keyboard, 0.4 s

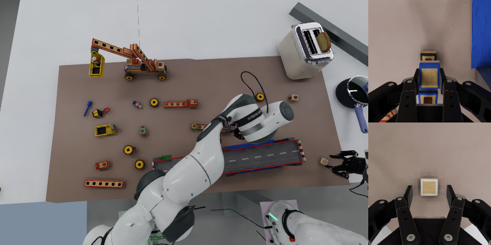R 757 888 3, -21 97 14, 55 0 83, 58. L 260 864 173, -25 97 2, -9 0 -100, 31. Camera 934, 1 97 23, 100 -1 0

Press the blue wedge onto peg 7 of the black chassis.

L> x31
